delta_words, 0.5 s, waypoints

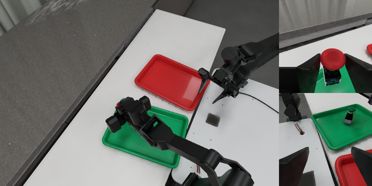R 292 729 480, -59 53 -61, -71 0 70, 69. L -76 718 422, -54 42 73, 81 0 59, 34. Camera 874, 0 83 56, 100 0 0

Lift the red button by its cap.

R right 0 tipaway 0 open 1 L right 203 up 13 away 7 cw 31 close 34
